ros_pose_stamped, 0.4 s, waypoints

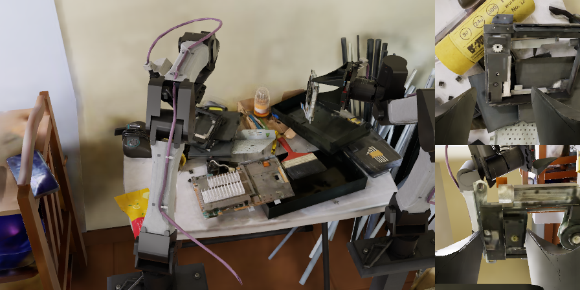R 330 -155 278, 51 86 2, -2 3 -100, 44. L 449 170 160, 35 41 -84, 89 -44 15, 58. Camera -663 266 967, 76 -13 -64, -17 -99 0
right_pose: {position: {x: 0.3300, y: -0.1555, z: 0.2777}, orientation: {x: -0.673, y: 0.195, z: -0.174, w: 0.692}}
right_gripper: {position: 0.0439}
left_pose: {position: {x: 0.4488, y: 0.1696, z: 0.1599}, orientation: {x: -0.806, y: -0.522, z: -0.268, w: 0.083}}
left_gripper: {position: 0.0577}

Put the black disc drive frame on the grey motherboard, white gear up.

right_pose: {position: {x: 0.3302, y: -0.1559, z: 0.2829}, orientation: {x: -0.671, y: 0.191, z: -0.181, w: 0.693}}
right_gripper: {position: 0.0000}
left_pose: {position: {x: 0.4496, y: 0.1655, z: 0.1169}, orientation: {x: -0.816, y: -0.508, z: -0.246, w: 0.128}}
left_gripper: {position: 0.0569}
